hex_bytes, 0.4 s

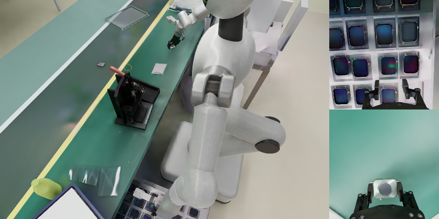R 55 863 1160, -25 92 30, 84 6 54, 47. L -52 1182 172, -23 97 9, 37 1 93, 44. Camera 1249, 0 82 57, 100 0 0

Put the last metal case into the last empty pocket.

59A5365A6C6A6478D482175CA453916EC9BDA0A3C0
